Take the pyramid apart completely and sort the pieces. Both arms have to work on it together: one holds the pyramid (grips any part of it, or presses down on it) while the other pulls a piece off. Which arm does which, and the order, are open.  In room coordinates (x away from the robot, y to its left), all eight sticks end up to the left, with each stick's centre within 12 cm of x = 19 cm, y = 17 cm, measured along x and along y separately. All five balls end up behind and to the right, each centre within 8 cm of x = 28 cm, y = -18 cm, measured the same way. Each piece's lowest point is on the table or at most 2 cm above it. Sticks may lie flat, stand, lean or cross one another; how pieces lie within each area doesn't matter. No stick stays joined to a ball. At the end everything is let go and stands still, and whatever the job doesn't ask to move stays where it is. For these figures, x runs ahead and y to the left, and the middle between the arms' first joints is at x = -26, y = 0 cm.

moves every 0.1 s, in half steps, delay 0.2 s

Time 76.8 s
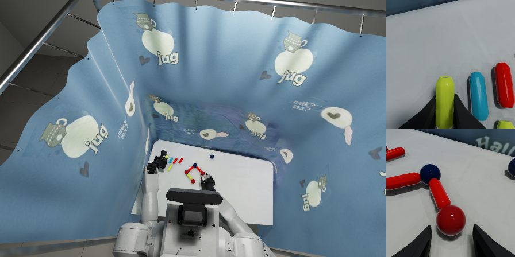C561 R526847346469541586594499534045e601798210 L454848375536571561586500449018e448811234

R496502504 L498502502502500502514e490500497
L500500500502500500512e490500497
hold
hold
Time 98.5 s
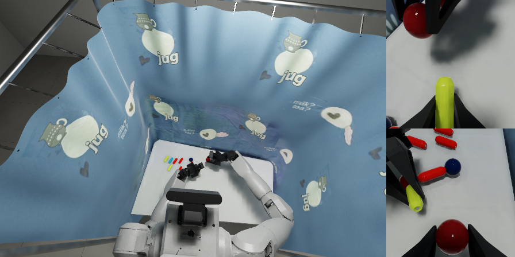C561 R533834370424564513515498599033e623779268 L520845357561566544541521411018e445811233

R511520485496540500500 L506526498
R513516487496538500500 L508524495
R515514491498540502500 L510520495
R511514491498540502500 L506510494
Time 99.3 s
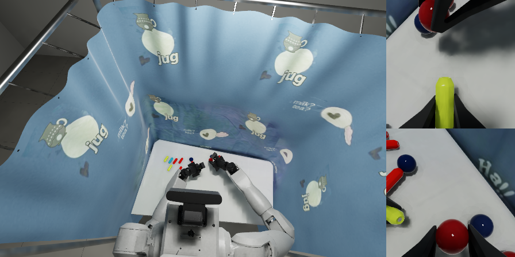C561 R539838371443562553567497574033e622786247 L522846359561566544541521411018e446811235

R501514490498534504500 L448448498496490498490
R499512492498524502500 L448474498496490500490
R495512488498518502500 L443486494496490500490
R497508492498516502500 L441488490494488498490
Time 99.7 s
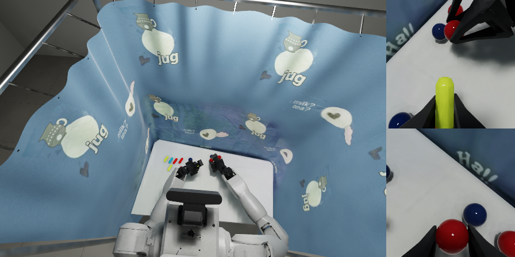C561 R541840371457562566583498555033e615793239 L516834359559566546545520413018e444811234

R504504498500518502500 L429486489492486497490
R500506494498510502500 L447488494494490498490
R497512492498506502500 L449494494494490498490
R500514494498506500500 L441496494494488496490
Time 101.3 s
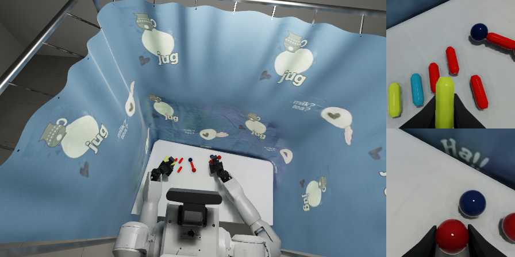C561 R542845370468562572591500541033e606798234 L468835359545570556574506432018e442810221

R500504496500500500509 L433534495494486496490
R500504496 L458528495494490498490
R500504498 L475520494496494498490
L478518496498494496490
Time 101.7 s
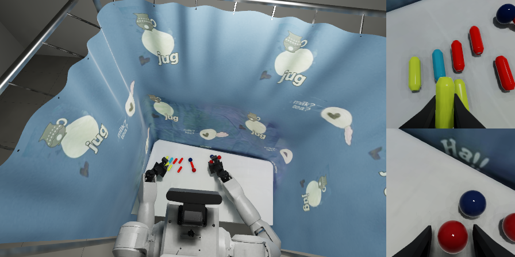C561 R542845370468561572591500541044e606798234 L456840359542570557579503439018e442809220

R502490498 L482514495
R504482496 L488510495
R497466482 L502506494
R494454472500502500500 L504502496
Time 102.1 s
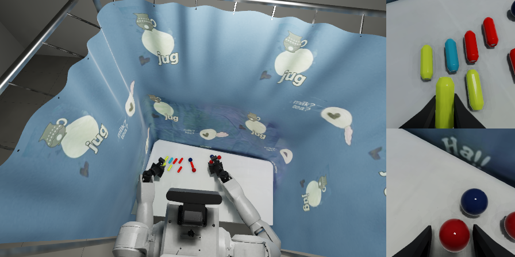C561 R541845370468561572591500541044e606798233 L452842359541570558581501442018e442809220

R473460464502504500500 L502502496
R451476455500506500500
R449490459
R437500456500504504500
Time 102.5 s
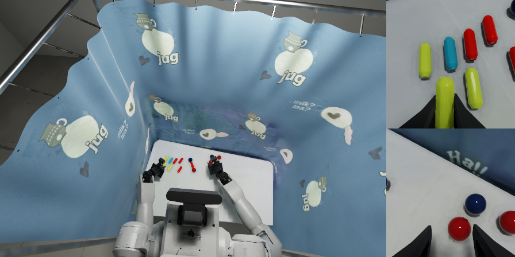C561 R539837366470560574592498538044e606798229 L452843358541570558581501442018e442809219

R443502460502506502500
R439506456502508502500
R452502469
R456510471500504502500
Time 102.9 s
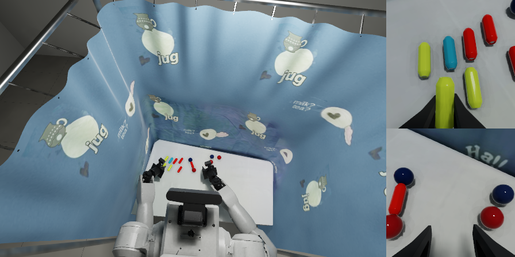C561 R528837357473560575594498535044e599801224 L452843358541570558581501442018e442809219

R462514475
R466512478502506502500
R469512480
R473514480e485504491
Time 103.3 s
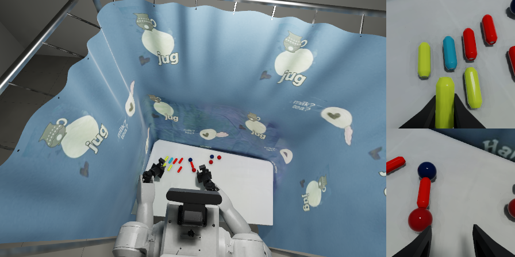C561 R520839352475559576595499532044e593803219 L452843358541570558581501442018e442809219

R483510485
R489506493500504500500
R494506494
R489508493
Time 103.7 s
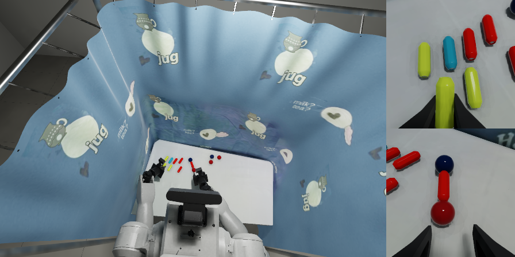C561 R514841348474559576595500532044e590804217 L452843358541570558581501442018e442809219

R489508493
R489508493
R489506493
R496502496
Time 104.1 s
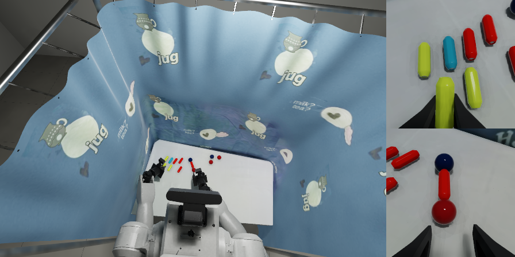C561 R513842347476559577595500530044e588805216 L452843358541570558581501442018e442809219

hold
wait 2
R495502510 L500506500
R489504521 L500512500
R484516535 L500526500
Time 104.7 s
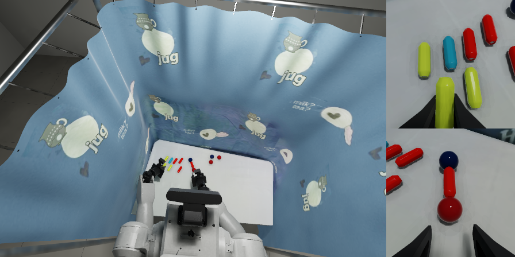C561 R511843346475559577595500530044e587805216 L452843358541570558581501441018e442809219

R481520549 L500534500
R487514541 L500528500
R492506527 L500516500
R497498512 L500506502500500500514
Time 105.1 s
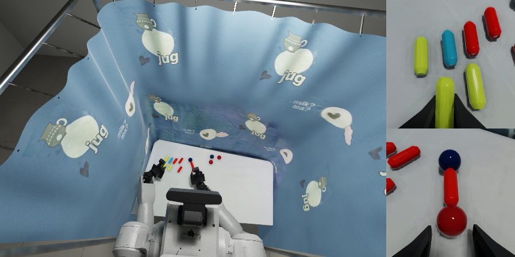C561 R509848352476560576596500530044e584807220 L452847358541570558581501441018e443809219

R496500504 L500500502500500500514e488500501
L500498502500500500512e488500501
hold
L494502500
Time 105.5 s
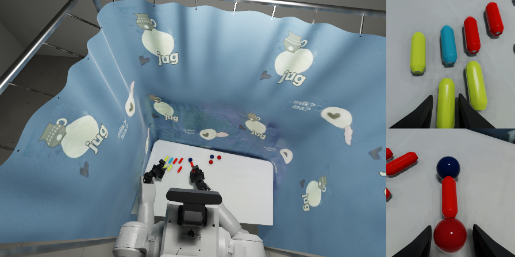C561 R508848354476559577596500529044e583807223 L453849358542570558581500441029e443809219

L494500500
hold
R500500500500502500482
R500500500500502500482
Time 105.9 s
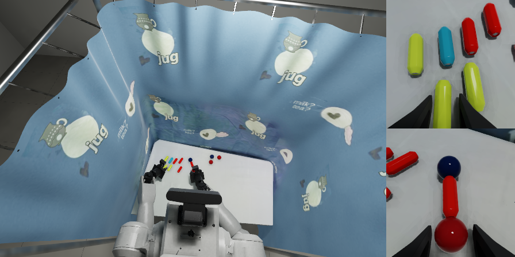C561 R508848354476559577596500530044e582807223 L453849358542570557581500441030e442809219

R500500500500500500490
R502500502502500500494
R502500502502500498494
R502500500500500500494
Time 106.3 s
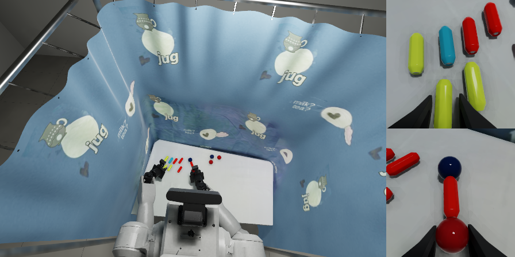C561 R508848354476559577596500529033e582807223 L453849358542570557581500441030e442809219

R500500500500500500504 L500494498
L498490498
R500494500498500500500 L498470494
R500486502 L499456488500504500500
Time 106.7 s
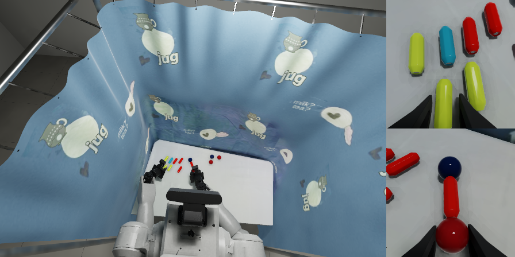C561 R508848354476559577596500530033e582807223 L453848358542570557581500441030e442809219

R500470504494492496500 L515454491502510500511
R501456508492484497500 L528464496502516502511
R507452514496470498500 L548472499502522502507
R517460515500464498500 L558474500502526500500
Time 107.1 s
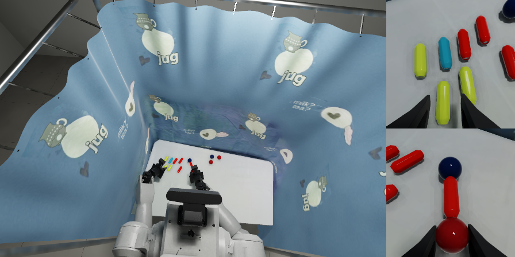C561 R506846353474563573594500533033e584807224 L454841357544570556579500438037e439809218

R527480510500462494500 L556480504504526500500
R529492508502462494500 L555484508506526502500
R525494508502460498500e597448567 L559492508504526502500
R525496508502460498500e589446568 L558498504502526500500e490504533
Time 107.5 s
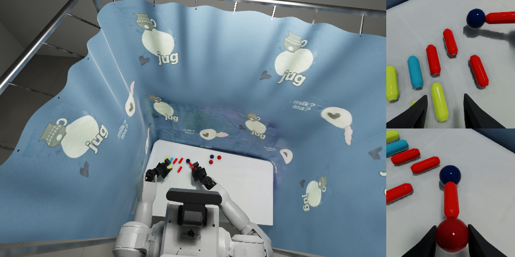C561 R508840354457565563583501556033e598802234 L465837355553570548567500426040e434809221

R533496516504460496500 L557498506504526500500
R531492520506462498500 L559496506504526500500
R527492520504462498500 L559498506504528500500
R525492520504462498500 L557496508504526500500
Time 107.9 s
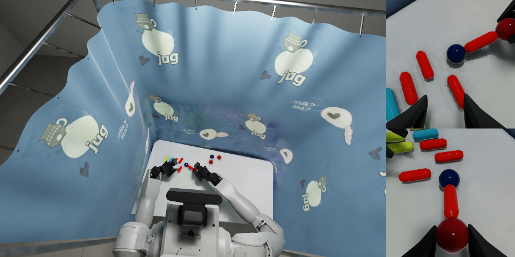C561 R509840352439565546562502578033e613793245 L478837355562569539552501415040e432809227

R521492519504460498500 L555496508504526500500
R521492521504462498500 L559496506504526500500
R518492521504478498500 L537498507502516500500
R513492519504482498500 L529496508502514500500
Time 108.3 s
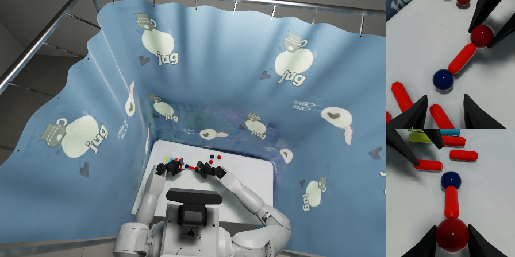C561 R512840353428564527537502593033e620786256 L490837355568568528535503406040e430810234

R507496510502476500500 L530498506502516500500
R508502503500476500500 L534500504502516500500
R511496515502488500500 L525496506502510500500
R509494515502486500500 L518496505502508500500
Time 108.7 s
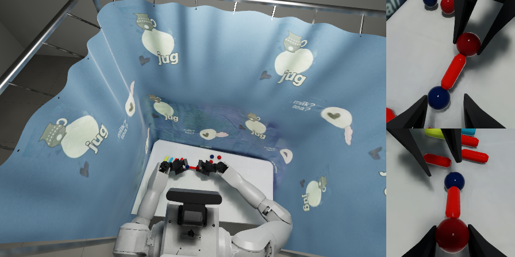C561 R514840354425564515521502598033e622782263 L497837355571567520525503403040e430810239

R505496508502482500500 L518498503502508500500
R505496514502484498500 L518498503502508500500
R505496512502486500500 L520498501502508500500
R501494508502486500500 L516498503502508500500
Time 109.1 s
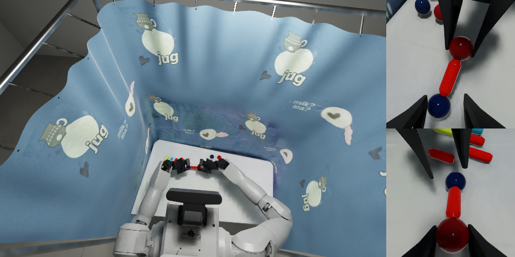C561 R516839355424565507511501599033e622780267 L500837355572567517519504402040e430810243

R503496508502478500500 L514498503500506500500
R505496512502468500500 L512498503500506500500
R503494518502476500500 L508498503
R499492520502486500500 L506498504
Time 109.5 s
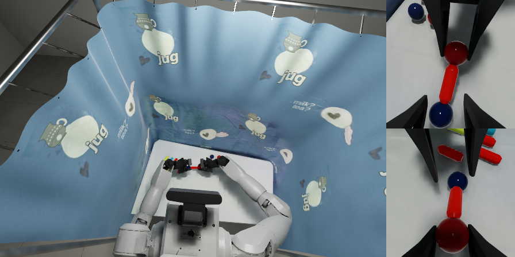C561 R517840355424565496496501600033e621779271 L503837355573567514515504401040e431810245

R497494508502492502500
R498496506
hold
hold
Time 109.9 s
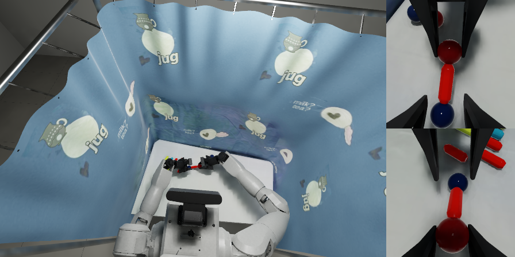C561 R518839357424564489486500599033e619778276 L504837356573567513514504401040e431810246

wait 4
L508506501504508500500
L516514503506514502500
L528526506504512502500
L535532512502506500500
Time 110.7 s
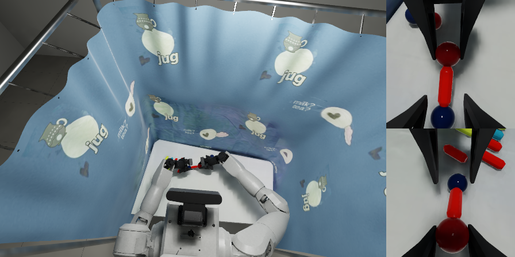C561 R517839358424564489486500599033e619778276 L505837356574566511510506401040e431810247

L529528510
L524516504
L512506501
L502500504
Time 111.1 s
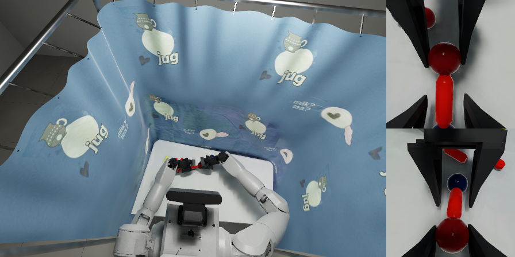C561 R517839358424564489486500599033e619778276 L510844357574567508505506400040e433810250

L500496504502500500469
L500496502502500500469
L500498502502498500481
L500500500500498500492
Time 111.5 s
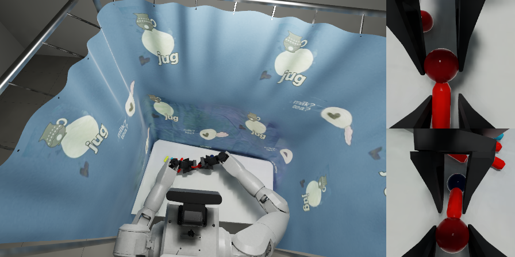C561 R517839357424564489486500599033e619778276 L512844357574567508505507400023e434810250

L500502498500500500493
L500500500500500500493
hold
hold
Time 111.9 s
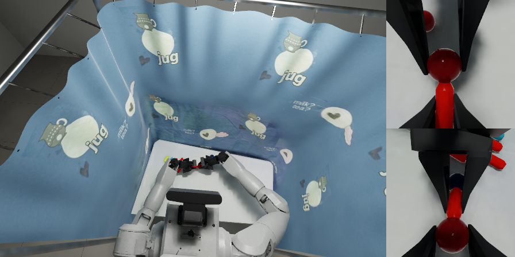C561 R517839357424564489486500599033e619778276 L511844357574567509505507400017e434810250

R506498500
R514494499
R532488500498502500500
R546482501
R548474505500510498500 L498504502
R543470513500520496500 L494508502
R531466518500530498500 L490524505
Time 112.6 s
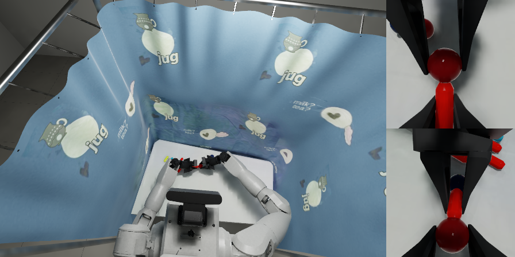C561 R520836357423563489486500599033e621776275 L514842357575565508504508400017e435810250

R515464515498536500500 L502524500
R502476506498538502500 L512518497
R502494498496538502500 L510520495
R508508495494538500500 L514516497
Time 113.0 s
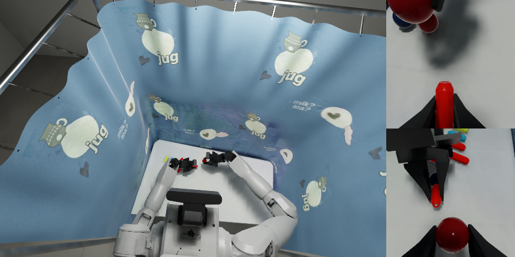C561 R526827365424564509510497599033e627774270 L512844358574566510505509401018e435810251

R514510499496538500500 L520504499
R526510504498540500500 L524500496
R534508504498540502500 L524500494
R536518497496538502500 L514486495
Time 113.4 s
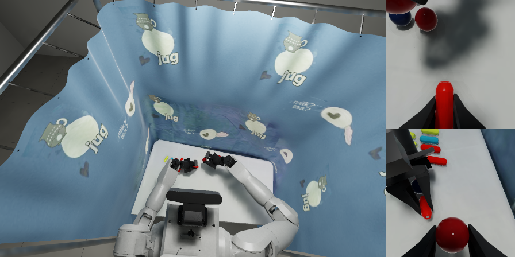C561 R527827367429563530537498593033e628777262 L514847358574567510506509401018e436810251

R537526491494538502500 L506470498
R537532487496538500500 L498454496500500500490
R533534484496538502500 L496438498500496500490
R531536482496538502500 L473454492500488500490
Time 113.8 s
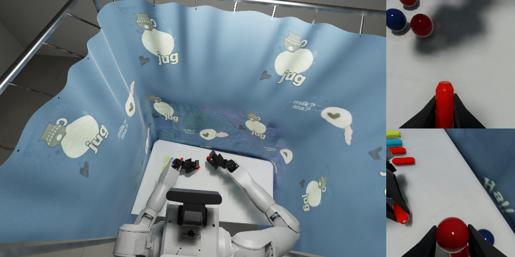C561 R536828370440562550563498578033e628780253 L516845357574567509506507400017e437811250

R527536480496540502500 L453478485500478500490
R523534480496536504500 L436504472496472500490
R519532481496532504500 L435524456492470501490
R513526485496524502500 L451520461494478500490
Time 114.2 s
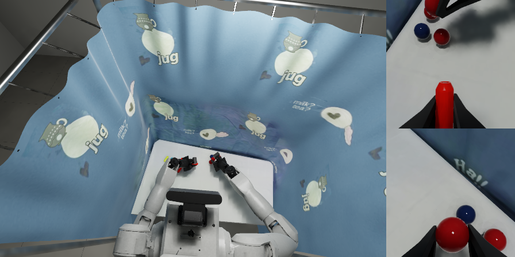C561 R544832370457562566582497557033e625785243 L510834359572566519518509402017e435811246

R515522487498524502500 L451512465494478500490
R519520489498528502500 L442510472496472500490
R519518491498524502500 L448502480498474498490
R509524485498522504500e459528465 L450508471496474498490
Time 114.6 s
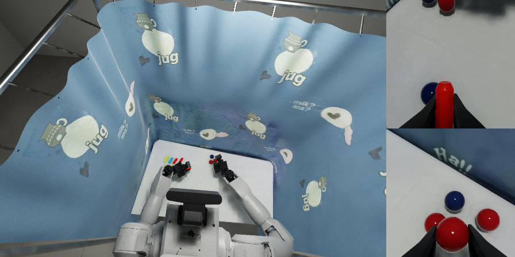C561 R550836369471562573592498539033e619790236 L497839352566569529535505407017e434810232

R515524491500524502500e455530465 L451512463494472496490
R511524489498522502500 L456512469496476496490
R505526490498514502500 L450510471496476496490
R505526492498512502500 L446508472496472496490
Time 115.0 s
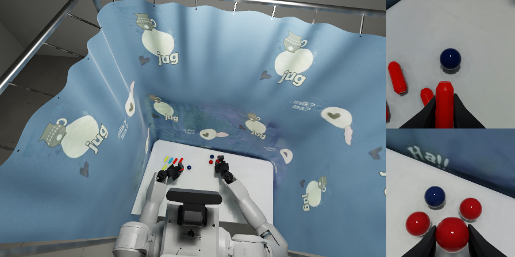C561 R554839369483561577598499522033e612795230 L484840349559570541554505416017e436809220

R510522495498510502500 L452502477496474496490
R504524496 L456506471496474496490
R500528496 L452508471496472496490
R500524496 L462508475496478496490
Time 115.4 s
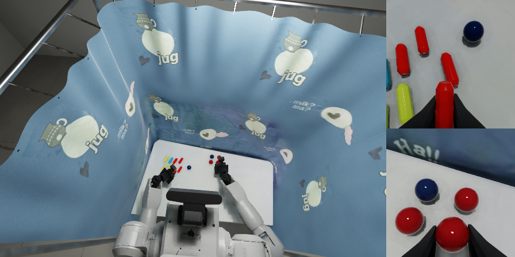C561 R555843368489561578599499515033e608797228 L472841346550570551568504427017e440807210

R500512498 L473506480498484496490
R498506496 L477502484498484496490
R498504496500500500514 L483498491500488498490e499494482
R498502496500500500513 L498496496e487496491
